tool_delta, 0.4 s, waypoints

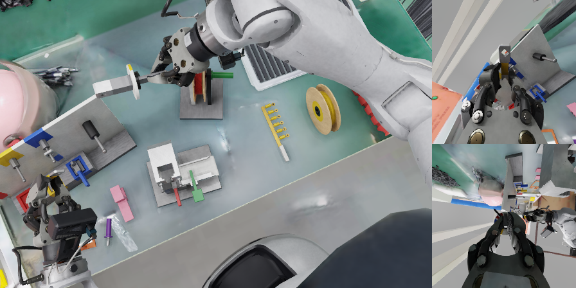R -109 620 291, -70 70 -14, 32 13 -94, 7. L -304 657 105, -26 -10 96, 69 68 25, 14. Camera 891, 0 97 25, 100 0 0

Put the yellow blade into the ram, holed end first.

R500500500500500500493 L556491558494504564486
